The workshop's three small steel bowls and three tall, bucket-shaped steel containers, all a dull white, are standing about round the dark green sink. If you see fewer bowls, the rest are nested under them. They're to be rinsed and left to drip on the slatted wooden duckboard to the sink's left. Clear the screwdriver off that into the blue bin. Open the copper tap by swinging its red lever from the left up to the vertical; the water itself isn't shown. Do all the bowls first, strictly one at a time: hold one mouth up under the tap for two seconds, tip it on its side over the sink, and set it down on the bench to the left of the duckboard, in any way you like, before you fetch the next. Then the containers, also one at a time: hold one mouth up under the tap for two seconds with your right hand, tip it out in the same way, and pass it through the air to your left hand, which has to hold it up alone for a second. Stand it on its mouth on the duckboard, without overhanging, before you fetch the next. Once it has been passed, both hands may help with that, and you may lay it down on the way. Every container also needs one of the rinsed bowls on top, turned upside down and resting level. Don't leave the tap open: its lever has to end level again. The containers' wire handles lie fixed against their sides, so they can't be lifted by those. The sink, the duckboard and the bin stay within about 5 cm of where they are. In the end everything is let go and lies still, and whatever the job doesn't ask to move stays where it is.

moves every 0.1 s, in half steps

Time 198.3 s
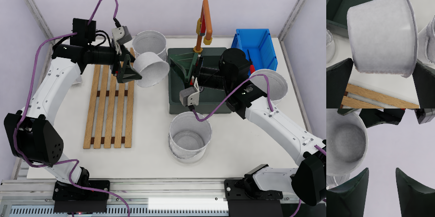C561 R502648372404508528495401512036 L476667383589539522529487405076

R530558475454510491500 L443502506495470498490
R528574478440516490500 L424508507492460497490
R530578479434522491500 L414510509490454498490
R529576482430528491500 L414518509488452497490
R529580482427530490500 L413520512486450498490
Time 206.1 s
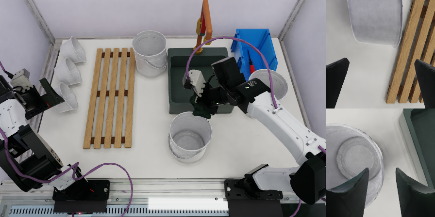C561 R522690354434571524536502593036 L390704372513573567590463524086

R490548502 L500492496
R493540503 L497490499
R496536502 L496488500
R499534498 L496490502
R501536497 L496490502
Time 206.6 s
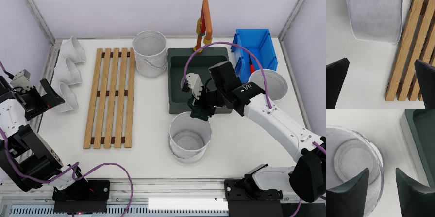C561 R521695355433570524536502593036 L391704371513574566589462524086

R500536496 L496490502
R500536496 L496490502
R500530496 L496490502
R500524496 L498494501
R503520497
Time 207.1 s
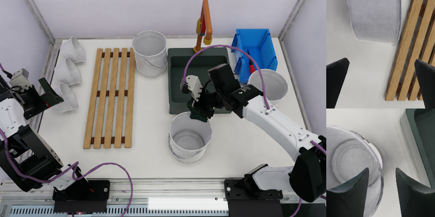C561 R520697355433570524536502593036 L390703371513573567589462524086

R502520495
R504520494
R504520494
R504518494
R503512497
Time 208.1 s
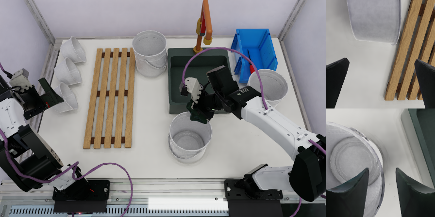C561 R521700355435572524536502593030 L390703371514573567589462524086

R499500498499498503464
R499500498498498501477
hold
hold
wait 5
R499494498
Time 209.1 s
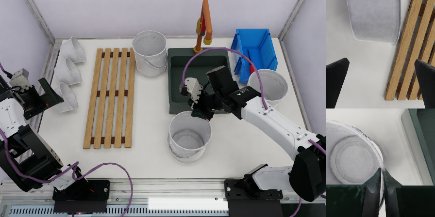C561 R521700355435572524536502593002 L390703371514573567589462524086

R499490498
R499466498
R498440496
R498396496
R496352502504502505499
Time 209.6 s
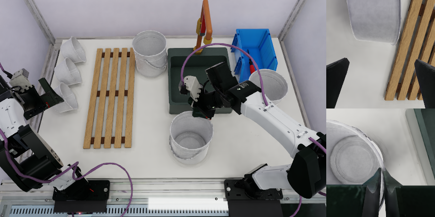C561 R521698353437575519535505594002 L390703371514573567589462524086

R494368507510502508499
R497412503510502507499
R503464492
R504480489
R499474498504502505499
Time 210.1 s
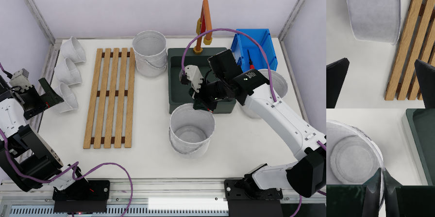C561 R521685354436574520535505594002 L390703371514573567589462524086

R498470505508502507499
R496470506508502507499
R496470506508502507499
R494472505508502507499
R495474504507502506499
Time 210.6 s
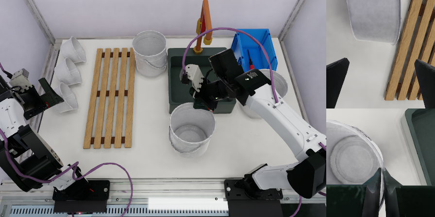C561 R521683354435573522535503594002 L390703371514573567589462524086

R495484504504502505499
R495492504
R497500503
R497502503
R497502503
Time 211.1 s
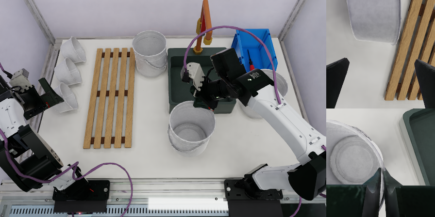C561 R521681354434572523536503593002 L390703371514573567589462524086

R497502503
R498504501
R498504501
R500504500
R500506500
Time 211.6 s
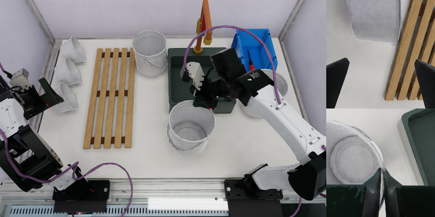C561 R520681355434571524536502593002 L390703371514573567589462524086

R500506500
R499506498
R526484519496514500499
R553462539493528499499
R574442560488542499499
R581432571486546498499
R578452559480544496499
R576478546475542494499
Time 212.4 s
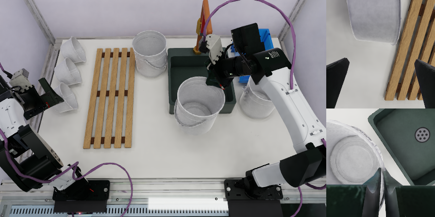C561 R532668370440570539558505581002 L390703371514573567589462524086

R565502525474532492499
R563516526476532491499
R561520536479532492499
R554518537483528492499
R553520553490530492499
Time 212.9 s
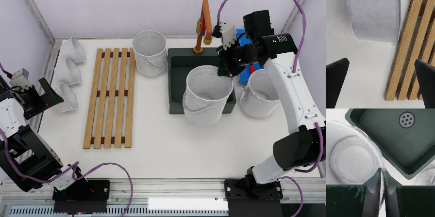C561 R543669379449575542573511568002 L390703371514573567589462524086

R547522560494530492499
R539518555497526493499
R535514570502526495499
R533508582506526495499
R526502576508524494499
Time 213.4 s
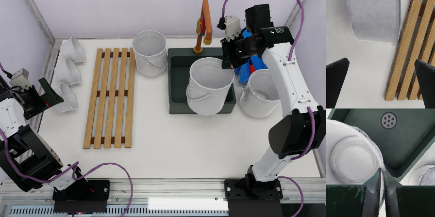C561 R548673391457577547582510557002 L390703371514573567589462524086

R525500583511524495499
R523498579511524495499
R523496578511524495499
R522494558511520495499
R521492550510518493499
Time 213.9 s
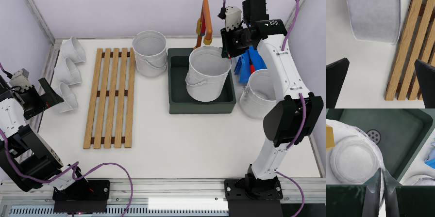C561 R550675403464576554587507548002 L390703371514573567589462524086

R519490542508516494499
R517490543509514496499
R515492542509514496499
R516494534507512497499
R515490533508512494499
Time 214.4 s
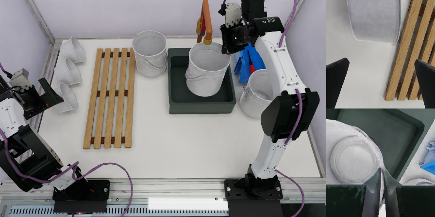C561 R551675408467575557590506544002 L390703371514573567589462524086

R515486533509510496499
R515486533509510496499
R515488533509510496499
R514488526509510496499
R514488520508508494499
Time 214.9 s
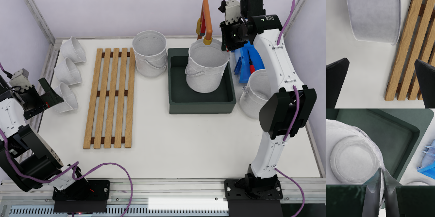C561 R551675412469575559591505541002 L390703371514573567589462524086

R514486516506506495499
R513486514506506495499
R512488512507506497499
R512490508505506496499
R510492508505504496499
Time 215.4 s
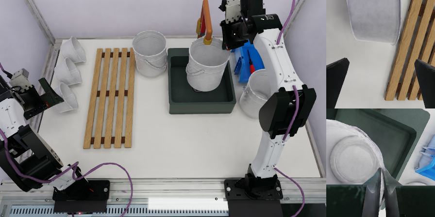C561 R552675413470574560592504540002 L390703371514573567589462524086

R510492507505504497499
R506492504
R503492503
R500494500
R498496496
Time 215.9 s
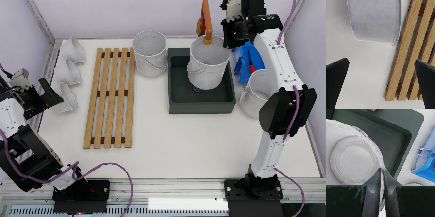C561 R553674414473573562592502538002 L390703371514573567589462524086

R498498496
R499498494
R497498495
R499498494
R499498494
R499498494
R499498494
R498498496
R499496498
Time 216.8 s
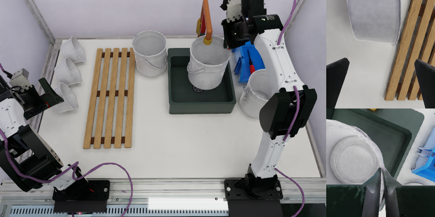C561 R553674414473573562592502538002 L390703371514573567589462524086

hold
hold
hold
L512494497503506501460
L526488495503510503460
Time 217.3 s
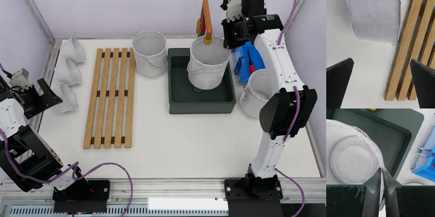C561 R553674414473573563592502538002 L390702371513573567590462523061

L538482491503516503464
L548484489503520503491
L555488486502522499494
L560492481501524497500
L561494479498524496500
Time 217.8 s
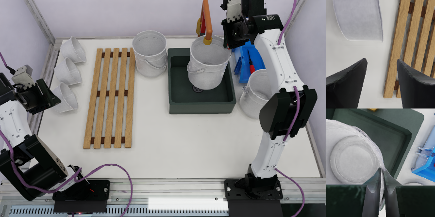C561 R553674414473573563592502538002 L395697370515570570593466514039

L561494480498524496500
L561494480498524496500
L561494480498524496500
L561494479498524496500
L561494479498524496500
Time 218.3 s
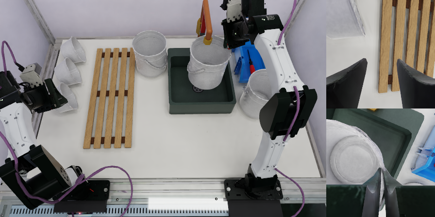C561 R553674414473573563592502538002 L403693369521568570595468502039

L559494479498524496500
L559494479498522496500
L559492479498522496500
L559492479499522498500
L557492480499524498500
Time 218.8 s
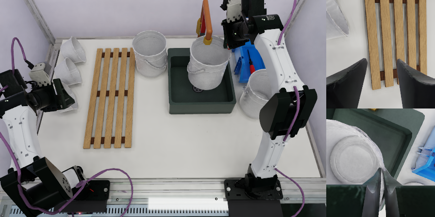C561 R553674414472573562592502538002 L412690367528567569595470491039

L555492481499524498500
R498500501502498499499 L555492481498522496500
L555488481498522496500
R497502499506492499499 L555484481501522497500
R497502499511488499499 L553482482502522499500
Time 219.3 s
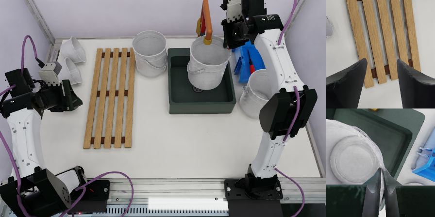C561 R553674414472573562592502539002 L419687364534566567594471481039

R497502497517482499499 L552480485502522499500
R496502495521480497499 L551480485502522499500
R497496497525478497499 L549478486502522499500
R495490503528476498499 L547474487503522501500
R494490505530474497499 L548470489503522501500
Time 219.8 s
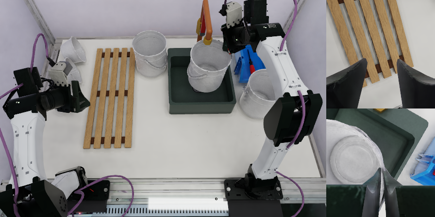C561 R552675412465568564587499549002 L428684362542565564591473469039

R494492505530476497499 L550470488503522503500
R492494502529476496499 L547474487503520503500
R489494501529476496499 L544476486503520503500
R489492501531476496499 L541476488502518504500
R490492502531476496499 L539474489502516504500
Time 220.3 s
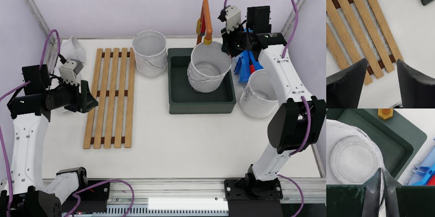C561 R551675411457560567580491559002 L437680360549563560586475456039

R491492500533478496499 L541476490503516505500
R492490502533478496499 L539480489503516505500
R490490498535480495499 L539478489503514505500
R490490498535480495499 L537476490502514504500
R490490498537480494499 L537476490502514504500
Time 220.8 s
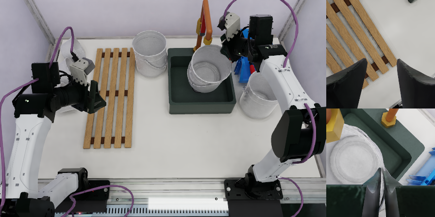C561 R550676409451552569574483565002 L445676358555562557581479445039

R488488499536480492499 L537476490502512504500
R488488497538480491499 L538478491500512504500
R489486496540482490499 L538478491500512504500
R488488492540482490499 L536478492500512504500
R487486491541484490499 L537482494498512505500
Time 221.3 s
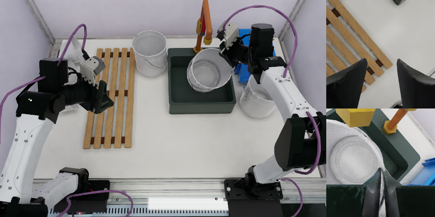C561 R548676405445543571565469569002 L453671355560560552573484434039

R483484488545484488499 L537486494498512505500
R485482487546486485499 L540486495498512505500
R482480484550486484499 L539484493498510505500
R476476482551488481499 L538482496498510505500
R475476479553490480499 L538482496498510505500
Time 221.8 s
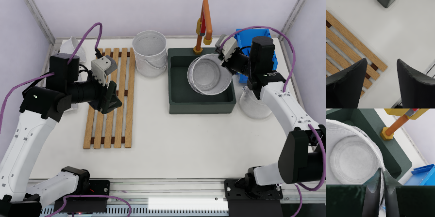C561 R547676401442534574559455567002 L460668353564560548567487427039

R477474478552492478499 L538484496498510505500
R484472481553498476499 L537486494498510505500
R492472482552504474499 L539486493498510505500
R494470483553510471499 L538484496500510504500
R498470481550514470499 L540484495501512506500
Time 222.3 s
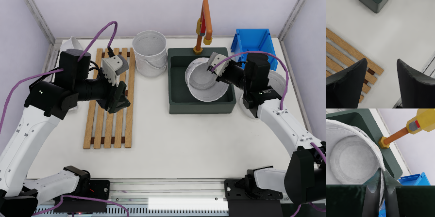C561 R541675393440525576549436560002 L468664351568560542559490420039

R502468479551518468499 L540484497501512506500
R507466481550520466499 L540484497501512506500
R512462479550526461499 L540486497501512506500
R517460479551530459499 L538486496501512506500
R522456481552534454499 L540486495502512508500
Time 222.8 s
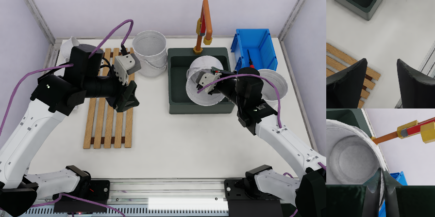C561 R537672385447520582535417543002 L476660349571560536550493414039

R528456485551538452499 L540484495502514508500
R535456495547544450499 L540486495504514509500
R539458499547546450499 L540488495504514509500
R540464510545548450499 L540488495504514509500
R541470518545550450499 L540486495504516509500
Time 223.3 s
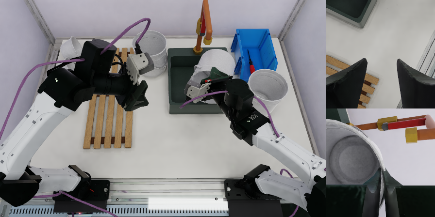C561 R537668381461516591517405524002 L484656347574560531542495409039

R533486538545552455499 L540488497504516509500
R523500549542550458499 L538490496504516509500
R522502538534542469499 L527496496504510509500
R520496528532536479499 L522500499503508507500
R519482518534530487499 L515502500503506507500
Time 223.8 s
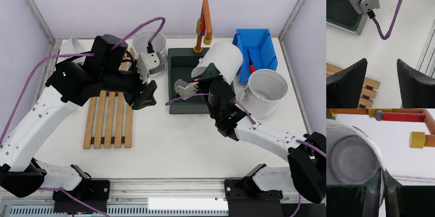C561 R537672390481508598498400508002 L490653346575561526533499406039

R514482516533526489499 L516500501503506507500
R510492513525522488499 L517500503503506505500
R510494507522520490499 L514502502501504506500
R511492504520520491499 L512504503501504506500
R509492505518520492499 L513502500501504506500
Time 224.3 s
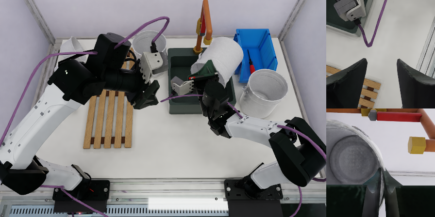C561 R536673393487501599495400500002 L491652346575561524531500405039

R509494505518518492499 L513502500501504506500
R507492506518518492499 L513502500501504506500
R509484500517516494499 L511504504501502506500
R510478498515514495499 L509506505
R511472495515512495499 L506508504
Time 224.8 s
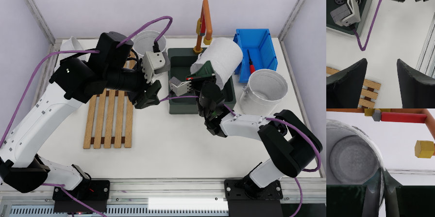C561 R535676395489499599493400499002 L492651345575562523530500405039

R511472495514512496499 L506506504
R510474493514512496499 L506506504
R511478495512512497499 L506506504
R509478496512510497499 L503506503
R507484497510508498499
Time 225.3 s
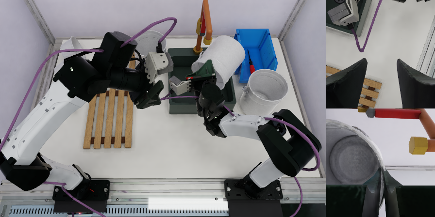C561 R536674395493495600492400495002 L493652346574563523530501404039

R505488497505504497499
R502492499
hold
hold
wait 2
R497502470497502508499 L506494495504502494500
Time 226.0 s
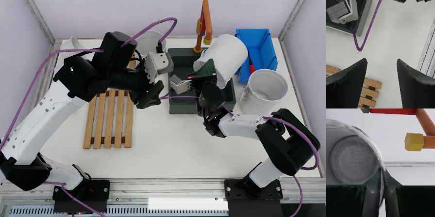C561 R537672394495493600491401493002 L493652346574564523530501404039

R495502441495506513499 L511488490507502490500
R495502412493510519499 L516484488509502487500
R503506397490510522499 L504480485510502484500
R517518398484514523499 L492476484510500484500
R522532410480516518499 L486476484510498484500
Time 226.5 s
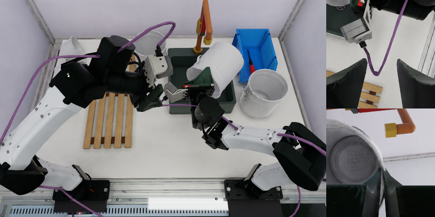C561 R532665379497490599506401490002 L494650343577558524527505404039

R517536413473512517499 L475472479509498485500
R509536414467506515499 L465474477506498489500
R508540430469504510499 L468480479503498492500
R501524440465500510499 L462482471501500493500
R491510451461496511499 L457486465497500495500
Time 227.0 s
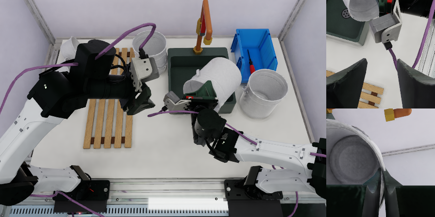C561 R531663365496498600521402499002 L490643339581551528527509404039

R480496456455488512499 L450484455497500493500
R477492460451484514499 L450480444497502493500
R477504473446482507499 L458480438498502490500
R476516480441480501499 L468482435495502489500
R471526489438480495499 L492488440494502487500
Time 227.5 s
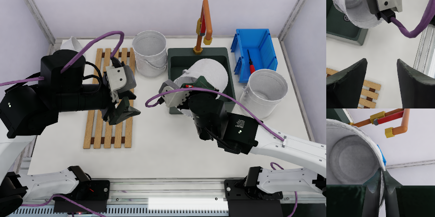C561 R521648359479518596538411525002 L481635328586543529527511404039

R470532496436480494499 L509498447492500488500
R474538501434484495499 L533516476490496492500
R477538502433486498499 L550524503489492494500
R477538502432490501499 L559530532490488498500
R475540503432490501499 L562536548490488502500
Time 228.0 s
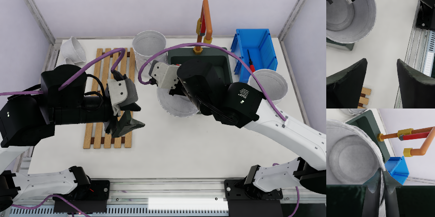C561 R512643362464544582537426556002 L485636322588541525524508403039

R478548504431494503499 L562544557490490507500
R479554503429496504499 L557548562491492509500
R480566505431498508499 L550548561491492509500
R480570505430500510499 L544544561491494509500
R482582508429500513499 L539540557491496509500
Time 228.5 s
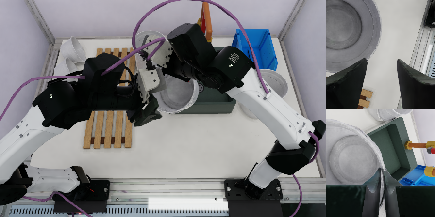C561 R504646369455563563538450578002 L495646332581552526528504404039

R483588510429502517499 L540540559492498510500
R483598515432502520499 L538532558495500509500
R485598511437502520499 L532524551496502506500
R488584503445502519499 L523516540497502503500
R487574501454502519499 L518510529499502503500
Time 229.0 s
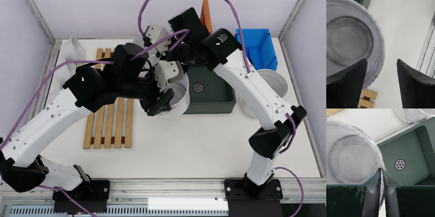C561 R501657376447572544541476588002 L501655342576560525529502404039

R488566499460502518499 L513506523
R490566498463502515499 L511504519498502501500
R493568499464504512499 L508506518
R496566495465504510499 L508506516
R497564493464506508499 L504508514496500502500
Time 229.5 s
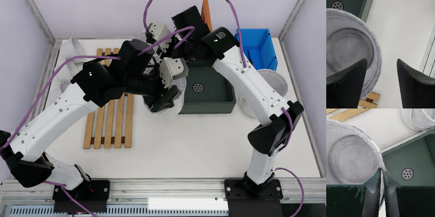C561 R499662380440570539541485590002 L503656345575562524529503404039

R499562489466506507499 L505506511
R499560489466506507499 L506506513
R501562488466506507499 L503508512496500502500
R502558486465506505499 L503506512
R503554483467506504499 L500504509
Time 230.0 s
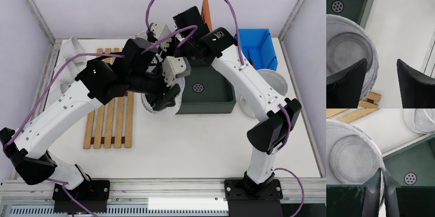C561 R498664382438569536541489591002 L504657347574563524529502404039

R503550479468506502499 L499504507
R504546476470506501499 L497502503
R506546475470506501499 L497502503
R506546475470506501499 L497502503
R507542477471506500499 L497502503
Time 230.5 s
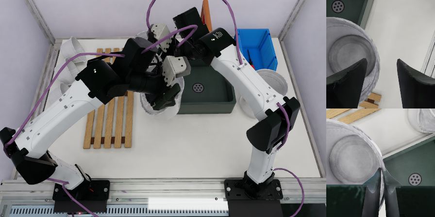C561 R497667382437570533541494591002 L504657347574563524529502404039

R507532481478506499499
R506518484484504499499
R507508486490502498499
R504502489
R505500496
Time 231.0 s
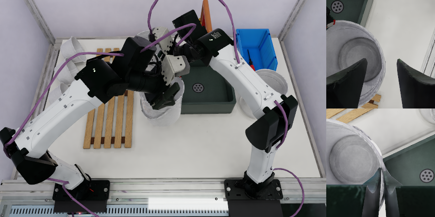C561 R498671379438573528543502590002 L504657347574563523529501404039

R502498499
R501496502
R501494502
R499494503
R499494503
R499494503
R499494503
R499494503
R499494503
R499494503 L508522498499500498500
R499494503 L516538497498500496500
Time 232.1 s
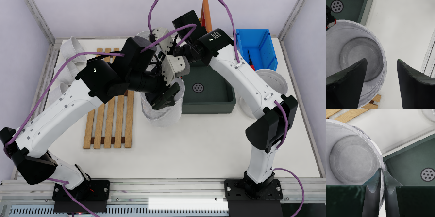C561 R498671379438574527543503590002 L504659348574564523529501404039

R499494503 L519544498
R499496503 L518530496500500491500
L519508498505500487500
L516502497504500485500
L513490494504500485500
